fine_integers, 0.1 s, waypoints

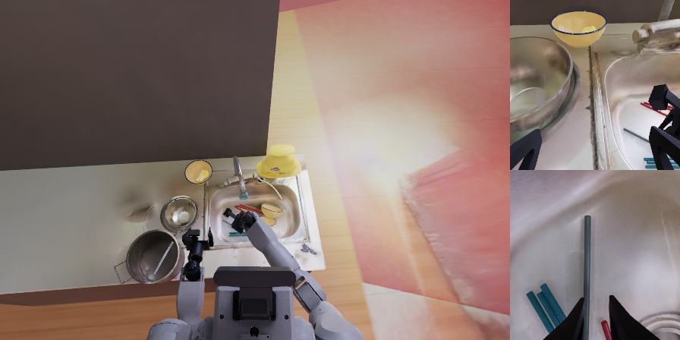R 542 100 44, 21 37 -90, 88 -48 1, 20. L 441 253 253, 93 2 -37, 2 -100 1, 89. Camera 60 8 1496, 49 -1 -87, 1 -100 1
54220,9987,4401,-24682,-14582,-5618,2012,44094,25295,25334,-25919,-348,-17618,8933

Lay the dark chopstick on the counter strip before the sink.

53775,10307,3800,-24659,-14571,-5719,2027,44093,25296,25320,-25916,-329,-17609,8933
